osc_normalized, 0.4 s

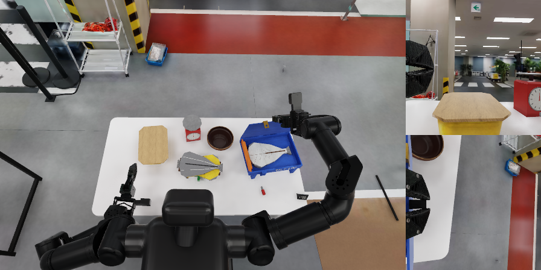R 603 -433 351, 64 11 -76, 15 -99 -2, 14. L 411 305 163, 99 -10 0, -1 -1 -100, 0. Camera -88 -32 1374, 49 -2 -87, 0 -100 2

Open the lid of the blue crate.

[0.243, 0.040, -0.012, -0.023, 0.110, -0.001, 0.27, 0.000, 0.000, 0.000, 0.000, 0.000, 0.000, 1.00]
